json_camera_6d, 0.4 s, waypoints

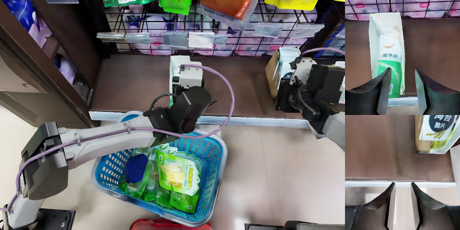R 361 -50 679, 4 -35 94, 100 1 -4, 24. L 53 -91 666, 12 -75 65, 99 8 -9, 37. Camera 710, -3 -46 -89
{"right": {"position": [0.361, -0.050, 0.679], "rotation": [-0.003, -0.937, -0.350, 0.999, 0.013, -0.042], "gripper": 0.024}, "left": {"position": [0.053, -0.091, 0.666], "rotation": [-0.013, -0.655, -0.755, 0.992, 0.085, -0.090], "gripper": 0.037}}

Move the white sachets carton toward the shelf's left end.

{"right": {"position": [0.388, -0.066, 0.713], "rotation": [-0.037, -0.948, -0.317, 0.999, -0.038, -0.001], "gripper": 0.024}, "left": {"position": [0.063, -0.088, 0.681], "rotation": [0.018, -0.666, -0.745, 0.990, 0.117, -0.080], "gripper": 0.037}}
